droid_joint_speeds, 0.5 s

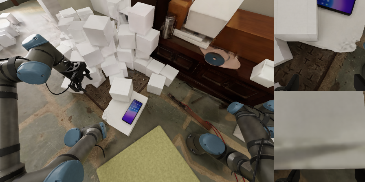R joints -123 -70 -140 -61 71 96, 123 -792 112, -22 -27 -94, -78 63 0, 88. L joints -73 -62 -100 -113 77 116, 294 337 392, -4 -26 -97, -99 15 0, 87. Camera -21 2 923, 47 4 -88, 4 -100 -3

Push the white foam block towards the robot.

[0.08, 0.07, 0.03, -0.13, 0.00, 0.08, 0.00, 0.00, 0.00, 0.00, 0.00, 0.00, 0.00, 0.00]
